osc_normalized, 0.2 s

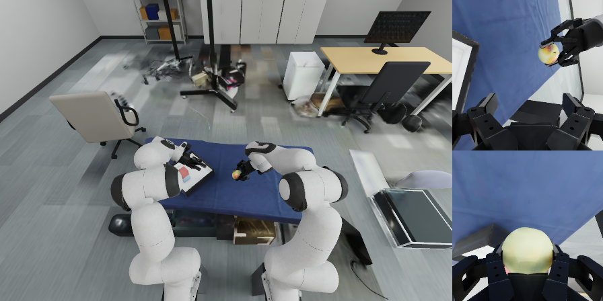R 535 -28 137, -7 68 -73, -99 -16 -5, 50. L 539 187 206, -15 -81 -57, -30 -52 80, 85. Camera -94 12 1149, 64 2 -77, 3 -100 -1

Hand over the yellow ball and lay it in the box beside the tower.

[-0.011, 0.020, 0.081, 0.230, 0.044, -0.043, 0.77, -0.032, -0.143, 0.009, -0.182, 0.068, 0.070, -1.00]
